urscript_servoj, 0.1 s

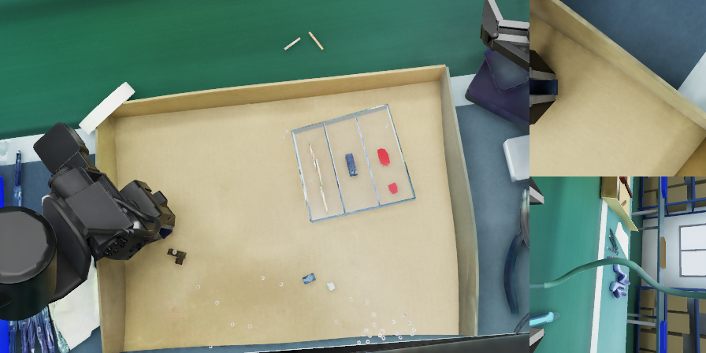R joints 17 -10 3 -106 -8 10 4, 464 -217 122, 95 16 -27, 17 -99 0, 107. L joints -50 72 -100 -120 139 -8 56, 245 277 20, 0 0 -100, 57 -82 0, 15. Camera 152 -16 854, 16 17 -97, -9 -98 -18
servoj([0.2911, -0.1765, 0.0495, -1.8577, -0.1449, 0.1779, 0.0628]) # right
rq_move(0) # right
servoj([-0.8695, 1.2542, -1.7532, -2.0938, 2.4335, -0.1408, 0.9755]) # left
rq_move(219) # left

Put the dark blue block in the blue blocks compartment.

servoj([-0.8895, 1.2870, -1.7420, -2.1441, 2.4429, -0.1407, 1.0057]) # left
rq_move(241) # left
